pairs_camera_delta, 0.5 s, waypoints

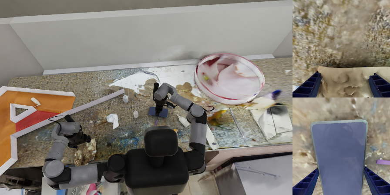R 96 117 1312, 2 57 82, -19 81 -56, 82. L -453 344 1155, 1 57 82, 93 -31 20, 81. Camera 1166, -2 -57 -82

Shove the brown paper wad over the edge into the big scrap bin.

R: position x=+1 y=+2 z=+2 rotation rx=+0.0 ry=+0.0 rz=-0.1 grip=-41 | L: position x=+8 y=+65 z=-44 rotation rx=-0.2 ry=+1.9 rz=+2.9 grip=-1
